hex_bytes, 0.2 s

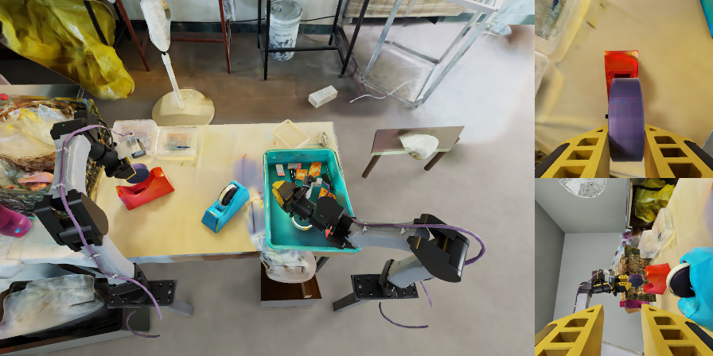R 43 765 408, -77 2 64, 2 100 -1, 27. L -438 799 491, 29 95 15, 51 -2 -86, 22. Camera 987, 2 87 50, 100 -2 0

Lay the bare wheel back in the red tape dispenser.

800800800800800800B3B808800806801802820E61
